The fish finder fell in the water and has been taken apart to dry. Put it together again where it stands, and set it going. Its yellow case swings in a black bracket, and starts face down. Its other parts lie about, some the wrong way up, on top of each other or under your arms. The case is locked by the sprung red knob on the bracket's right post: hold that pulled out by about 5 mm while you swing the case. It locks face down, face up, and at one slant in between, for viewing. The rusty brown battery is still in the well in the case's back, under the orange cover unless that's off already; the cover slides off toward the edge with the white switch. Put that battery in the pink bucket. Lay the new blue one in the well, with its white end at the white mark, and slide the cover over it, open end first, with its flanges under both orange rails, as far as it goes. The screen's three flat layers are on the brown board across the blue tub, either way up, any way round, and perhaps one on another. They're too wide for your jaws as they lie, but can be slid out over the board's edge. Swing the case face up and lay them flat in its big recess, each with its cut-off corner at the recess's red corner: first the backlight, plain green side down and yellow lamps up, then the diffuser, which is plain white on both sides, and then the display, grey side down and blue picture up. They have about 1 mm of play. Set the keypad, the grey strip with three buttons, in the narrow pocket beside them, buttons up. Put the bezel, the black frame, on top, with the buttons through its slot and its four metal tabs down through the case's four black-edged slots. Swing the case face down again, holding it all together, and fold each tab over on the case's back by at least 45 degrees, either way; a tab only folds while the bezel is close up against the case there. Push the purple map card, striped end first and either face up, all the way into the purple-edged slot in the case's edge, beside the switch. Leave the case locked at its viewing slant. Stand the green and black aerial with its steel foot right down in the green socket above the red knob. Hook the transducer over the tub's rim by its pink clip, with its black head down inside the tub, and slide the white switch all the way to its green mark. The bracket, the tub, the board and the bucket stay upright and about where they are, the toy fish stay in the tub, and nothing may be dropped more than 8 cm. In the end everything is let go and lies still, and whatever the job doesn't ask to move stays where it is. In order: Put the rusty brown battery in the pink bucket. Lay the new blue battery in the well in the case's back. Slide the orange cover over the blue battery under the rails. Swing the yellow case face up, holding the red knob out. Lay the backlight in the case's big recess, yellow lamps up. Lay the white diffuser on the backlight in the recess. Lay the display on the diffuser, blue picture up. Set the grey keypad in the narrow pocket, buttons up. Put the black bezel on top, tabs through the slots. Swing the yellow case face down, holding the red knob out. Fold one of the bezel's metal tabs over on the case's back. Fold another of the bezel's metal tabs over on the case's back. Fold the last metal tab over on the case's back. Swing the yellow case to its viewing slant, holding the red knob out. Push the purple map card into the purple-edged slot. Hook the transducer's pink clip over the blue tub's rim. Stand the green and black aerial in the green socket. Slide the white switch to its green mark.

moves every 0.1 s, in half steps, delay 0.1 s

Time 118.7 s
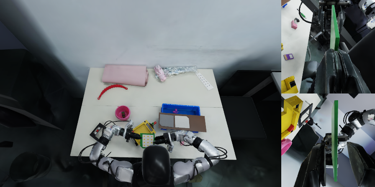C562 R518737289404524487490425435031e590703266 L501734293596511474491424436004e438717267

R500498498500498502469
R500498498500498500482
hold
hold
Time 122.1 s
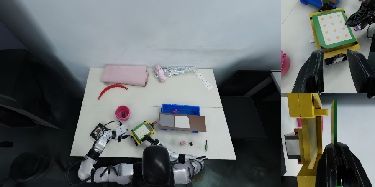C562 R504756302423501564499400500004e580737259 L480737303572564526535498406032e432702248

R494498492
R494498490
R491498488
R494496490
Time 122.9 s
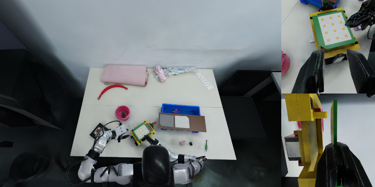C562 R504756301423501564499400501004e579737258 L480737303572564526535498406032e432702248

hold
hold
hold
R502504500492500500497
R504510498484500501497
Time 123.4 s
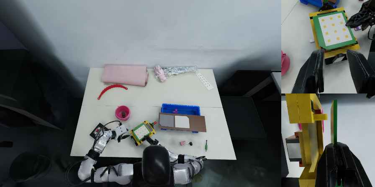C562 R504756301423502564500400502004e580737258 L480737303572564526535498406032e432702248

R506508496480500499497
R508504498482500497497
R504504498490500496497
R502506500
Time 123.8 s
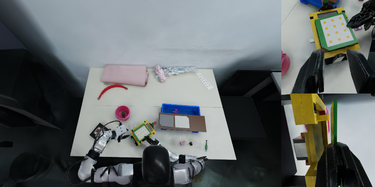C562 R504758300423509563498401512004e581736258 L480737303572564525535498406032e432702248

R500510502
R502512502
R502508502
R502506502
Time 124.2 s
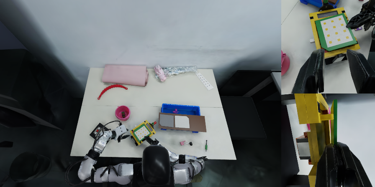C562 R504759300423509563498401512004e580736258 L480737303572564525535498406032e432702248

R504504504
R506504506500500498497
R504508504504500494497
R502512504506500492497
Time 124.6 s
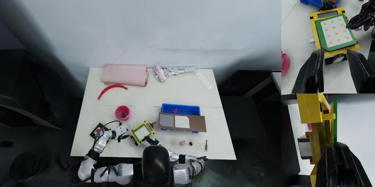C562 R505759300423510563498401513004e580736258 L480737303572564526535498406032e432702248

R502516504508502494497
R500516502510500496497
R500512502512500499497
R500512500514500503497
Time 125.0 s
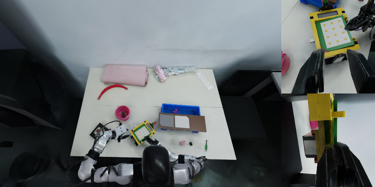C562 R505762301424508564496400508004e579738258 L480737303572564526535498406032e432702248

R500512500514500505497
R500514500516500507497
R500510500514498505497
R502506500508500502497
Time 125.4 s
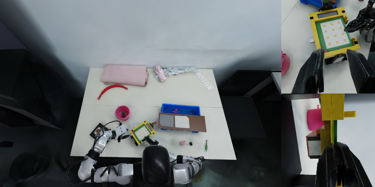C562 R505764301424501565501400502004e578739257 L480737303572564526535498406032e432702248

hold
hold
hold
R500500500502498500540
R500500500502498500540
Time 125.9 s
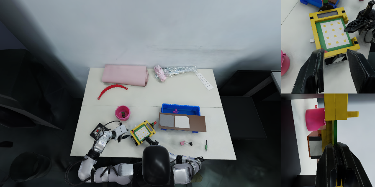C562 R505764301424500565501400500023e578739257 L480737303572564526535498406032e432702248

R517502487502500498540
R531500475500500500540
R555500470496506498530
R567496471492510496516
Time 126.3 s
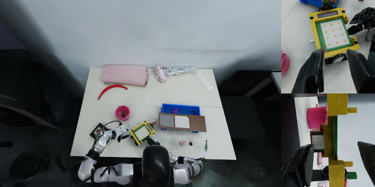C562 R510765297424501566499400501072e580737255 L480737303572564526535498406032e432702248

R553496480492508496500
R556492494490514496500
R564492501484520495500
R574496503482522491500
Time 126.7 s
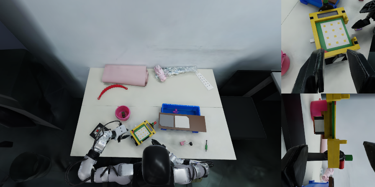C562 R522764295431509572495400508076e587730250 L480737303572564526535498406032e432702248

R574496507480524491500
R578498509478524491500
R577498511480524491500
R577498515480524491500
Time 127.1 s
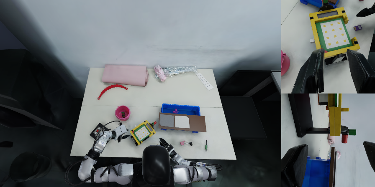C562 R535763296442522578490402520076e592720247 L480737303572564526535498406032e432702248

R577498517480526493500
R577498517480524493500e511446487
R579498519480524493500
R581496522480524491500
